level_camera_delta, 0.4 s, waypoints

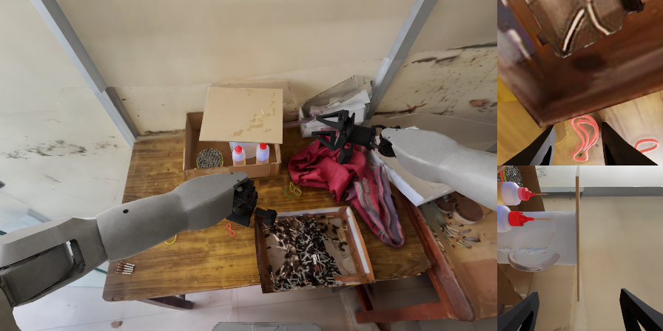R 199 552 506, -96 0 29, 0 -100 0, 69. L -29 771 305, 0 100 0, -36 0 -93, 38. Base. Head 0 57. Camera 783, -1 83 55, 100 2 0

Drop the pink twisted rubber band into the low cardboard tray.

R500500500500500500502 L500501502501500500477 B500500500
